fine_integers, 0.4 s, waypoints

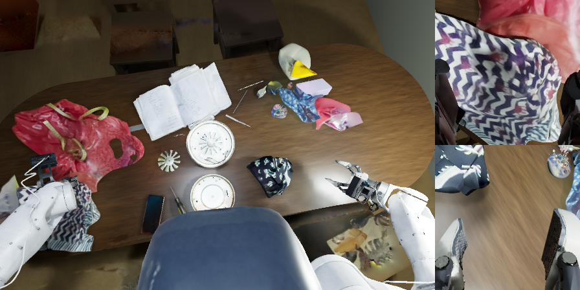R 293 -457 152, 62 70 -35, 78 -49 39, 70. L 362 547 157, 38 46 -80, 25 -89 -39, 91. Camera 185 -14 1030, 28 -3 -96, -12 -99 0
29292,-45724,15229,-19238,-14360,-16377,6986,36205,54703,15710,-26101,-2255,-6058,9137

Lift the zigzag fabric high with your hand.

29177,-45956,19514,-19187,-14422,-16516,6961,37509,55103,14637,-25571,-3391,-4254,8828
